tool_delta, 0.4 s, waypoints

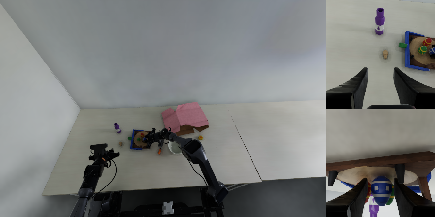R -123 955 468, -68 71 18, -26 0 -97, 40. L -327 797 311, -10 71 70, 99 1 14, 40. Camera 987, 1 77 64, 100 -2 0

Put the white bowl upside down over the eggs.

R488503411498505481499 L500500500500500500499
